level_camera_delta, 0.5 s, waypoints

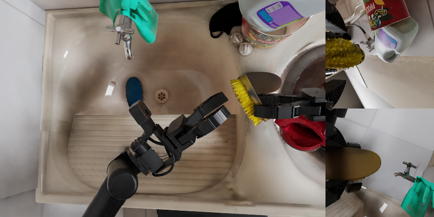R 102 680 71, -100 -8 -4, -9 91 40, 55. L 38 675 81, 81 -27 52, -1 -89 -45, 85. Camera 857, -16 98 10, 99 16 0

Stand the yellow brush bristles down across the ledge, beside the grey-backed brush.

R511512499522493478480 L454563523489488525500
